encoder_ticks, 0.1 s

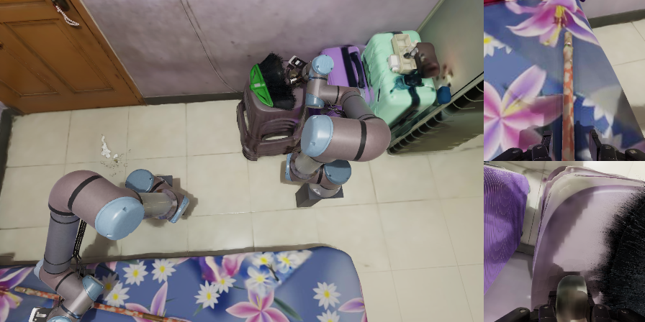R joints 79 -94 135 -152 -79 -25, 479 -311 623, 39 11 -91, -27 96 0, 32. L joints 233 -77 118 -144 -116 -115, -440 709 600, 12 46 -88, 97 -24 0, 44. Camera -293 10 1839, 30 -2 -95, -7 -100 0
2942,973,3586,323,1147,1765,32,4700,1177,3396,414,725,743,44

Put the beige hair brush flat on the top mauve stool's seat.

2942,980,3590,311,1147,1766,48,4700,1177,3396,414,725,743,44
